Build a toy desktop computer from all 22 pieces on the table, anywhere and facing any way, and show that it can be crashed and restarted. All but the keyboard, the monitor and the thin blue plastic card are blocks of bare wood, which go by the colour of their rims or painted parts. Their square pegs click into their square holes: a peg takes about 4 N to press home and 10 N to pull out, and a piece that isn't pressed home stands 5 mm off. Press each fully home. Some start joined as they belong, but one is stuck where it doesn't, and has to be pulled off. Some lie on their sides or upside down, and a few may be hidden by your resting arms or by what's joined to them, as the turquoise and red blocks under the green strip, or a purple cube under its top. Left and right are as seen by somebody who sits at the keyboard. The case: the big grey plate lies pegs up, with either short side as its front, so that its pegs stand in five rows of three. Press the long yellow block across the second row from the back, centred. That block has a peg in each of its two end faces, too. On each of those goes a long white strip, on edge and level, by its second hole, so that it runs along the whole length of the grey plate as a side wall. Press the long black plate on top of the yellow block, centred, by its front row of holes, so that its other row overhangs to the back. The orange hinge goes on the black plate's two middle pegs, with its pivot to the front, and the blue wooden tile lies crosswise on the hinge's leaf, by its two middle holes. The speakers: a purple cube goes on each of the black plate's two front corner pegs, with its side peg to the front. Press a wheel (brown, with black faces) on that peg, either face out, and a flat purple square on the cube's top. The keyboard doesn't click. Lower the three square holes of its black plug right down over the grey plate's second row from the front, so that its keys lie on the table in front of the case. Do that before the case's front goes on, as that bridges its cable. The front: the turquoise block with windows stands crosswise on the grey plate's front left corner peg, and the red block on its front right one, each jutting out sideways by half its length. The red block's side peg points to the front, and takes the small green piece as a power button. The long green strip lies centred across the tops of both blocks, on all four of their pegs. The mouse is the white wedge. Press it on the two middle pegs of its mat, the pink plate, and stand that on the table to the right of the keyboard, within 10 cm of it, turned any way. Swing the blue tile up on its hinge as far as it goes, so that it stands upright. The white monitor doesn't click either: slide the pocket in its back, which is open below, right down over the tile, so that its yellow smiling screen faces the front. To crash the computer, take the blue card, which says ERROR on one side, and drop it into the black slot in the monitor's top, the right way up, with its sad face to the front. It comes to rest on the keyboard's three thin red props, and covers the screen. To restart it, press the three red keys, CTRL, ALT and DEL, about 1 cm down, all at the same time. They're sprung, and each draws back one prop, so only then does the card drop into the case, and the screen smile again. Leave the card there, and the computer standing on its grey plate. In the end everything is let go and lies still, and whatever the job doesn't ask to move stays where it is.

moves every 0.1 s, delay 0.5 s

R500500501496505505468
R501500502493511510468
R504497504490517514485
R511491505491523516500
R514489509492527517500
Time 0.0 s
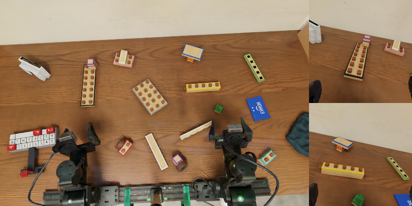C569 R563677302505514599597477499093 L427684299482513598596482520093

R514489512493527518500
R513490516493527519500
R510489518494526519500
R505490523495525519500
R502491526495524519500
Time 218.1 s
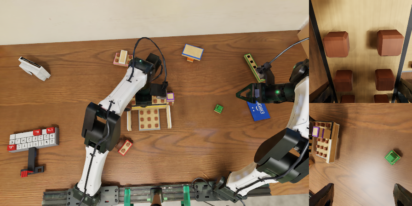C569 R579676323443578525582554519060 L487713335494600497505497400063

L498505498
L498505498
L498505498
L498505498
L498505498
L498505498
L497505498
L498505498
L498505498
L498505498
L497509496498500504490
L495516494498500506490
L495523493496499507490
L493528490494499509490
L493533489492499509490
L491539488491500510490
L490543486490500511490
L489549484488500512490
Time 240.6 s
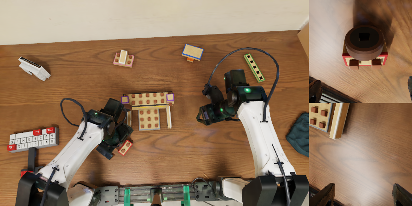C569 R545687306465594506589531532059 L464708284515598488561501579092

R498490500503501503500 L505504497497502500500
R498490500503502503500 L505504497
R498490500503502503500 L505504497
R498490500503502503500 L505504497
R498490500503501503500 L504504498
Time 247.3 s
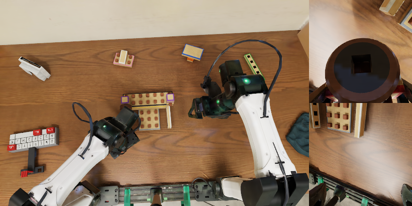C569 R536675304459591498591541510076 L471700284506600507583491555064

R464500497485511503500 L505465515523520509490
R464501496484511502500 L506468515523520509490
R464502497484510502500 L507469516524519508490
R466504497484510502500 L506473515523519508490
R468506497484510502500 L504478514523519509490
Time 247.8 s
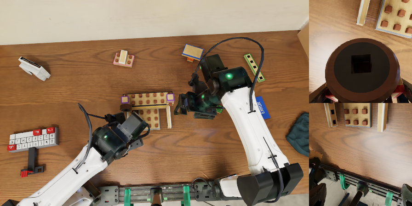C569 R523670303456589490590544496076 L474689287501596528595491529064

R470507497484510501500 L500489511521519512490
R471508498485509502500 L498497509520519514490
R473510498486509502500 L496502508519519515490
R476510498486509502500 L495504507520519515490
R479511497485509502500 L494504506520520514490
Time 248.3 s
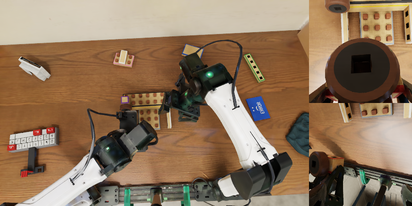C569 R510668301452586481587545480076 L481681291504587549600495500064

R481513497485509501500 L494505505520520514490
R483516497485508501500 L493506504519519514490
R486519495486506500500 L493507503517517514490
R490520494487504500500 L493505502514514513490
R491521494490502499500 L494502502512511511490
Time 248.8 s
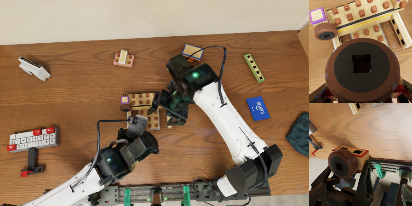C569 R500668299447581475583543464076 L484684293510575565596508475064

R491521494492501499500 L494500502511509508490
R491521494493500499500 L495500502510508507490
R492521493494500498500 L495501502510507506490
R493521493495500498500 L495501502510507506490
R494519493495500498500 L495500502508506505490
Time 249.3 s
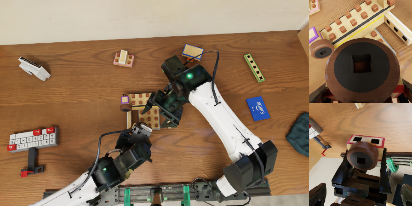C569 R496669299443577471578541452076 L484690294519564575587525457064

R497516494495500498500 L495497502506503504490
R498512495496499498500 L496494503504501502490
R499512496496499498500 L497493503503500501490
R498512496496499499500 L497493503503500500490
R498512496497499499500 L497493503503500500490
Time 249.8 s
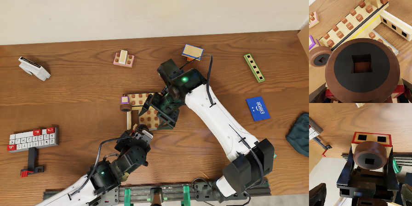C569 R493673298442576470577540451076 L484693294524558578580534450064

R498512496496499499500 L497493502503500500490
R499512496496499498500 L498493502503500499490
R499511496496499498500 L498493502503499499490
R499512496496499498500 L497494503
R499511496497499499500 L497493503503499499490
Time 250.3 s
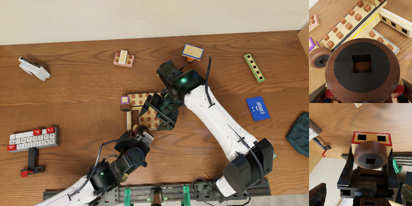C569 R493673298442576470577539450076 L484694293525557578577538448064

R499511496497499499500 L496494503
R499512496496499498500 L496494503
R499512496496499498500 L497494503
R499511496496499499500 L497493502
R499511496497499499500 L497493502
R499511496496499498500 L497493503
R499511496496499498500 L497493503
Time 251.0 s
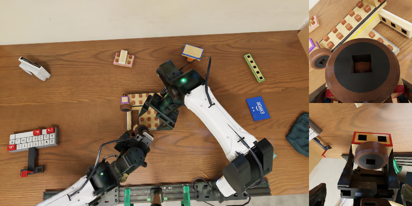C569 R493673298442576470577539450076 L484694293525557578577538448064

R499511496497499498500 L497493503
R498511496497499499500 L497493503
R499511496497499498500 L497493503
R499512496496499498500 L497493502
R499512496497499498500 L497493502
R499511496497499498500 L497494502
R499512496496499498500 L497496502
R499512496497499498500 L497496502
R494519493495499499500 L497496502
R490527490494498498500 L497496502
R488532487493498498500 L497496502
R488531488492499498500 L498496502
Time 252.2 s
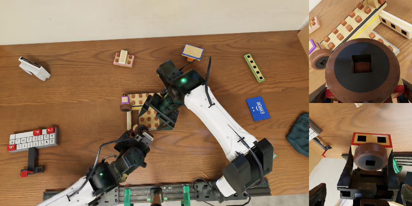C569 R492673298442576470577539450076 L484693293525556579577538448064

R491530489492499498500 L498497502
R494525491492499497500 L498498502
R495524491493499497500 L499498501
R495523492494499498500 L499498501
R495523492494499498500 L499499501
R495523491493499498500 L499499501
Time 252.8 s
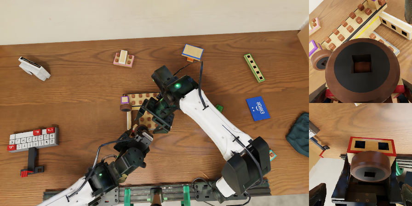C569 R489678296442575468578539450076 L484692293526555579577538448064

R495524491493499497500 L498499501
R495524491493499497500 L498499501
R497522492494499497500 L499499501
R498519493494499498500
R499517494495499498500
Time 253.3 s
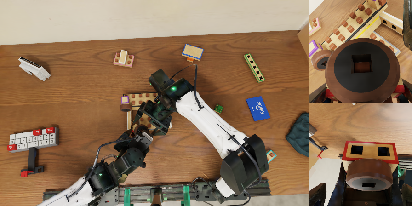C569 R487682294442574467578538450076 L484692293526555579577538449064

R499517494495499498500 L499499501
R499517494495499498500 L499499501
R500517494495499497500
R500517494495499497500
R500517494495499497500
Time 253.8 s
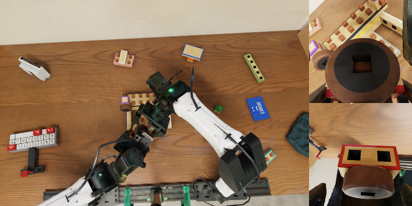C569 R486684294442574465578537449076 L484692293526555579577538449064

R500517494495499497500
R500517494495499498500
R500514495496499498500
R499507497
R499503498
R499503498
R499503499
R499503499
R499503499
